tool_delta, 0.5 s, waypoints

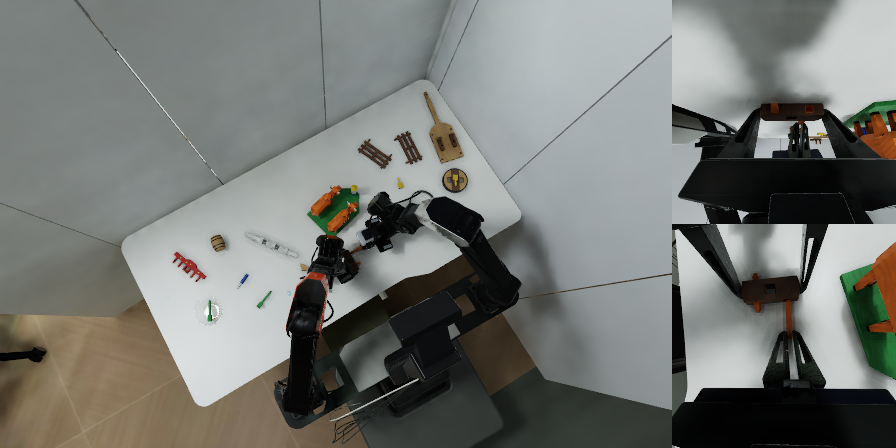R 89 1445 258, -56 77 -30, -45 2 89, 5. L 42 1448 207, 43 86 26, -51 -1 86, 75. Camera 1462, 0 98 22, 100 0 0

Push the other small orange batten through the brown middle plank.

R493499496500500501495 L500499501501500500459
